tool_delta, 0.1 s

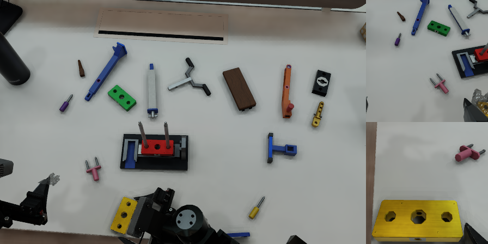R -115 754 111, -87 39 30, 32 0 95, 89. L -279 554 152, 18 58 80, 97 0 -22, 86. Camera 765, 0 91 42, 100 0 0

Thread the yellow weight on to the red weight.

R500500500500500500497 L500500500500500500501
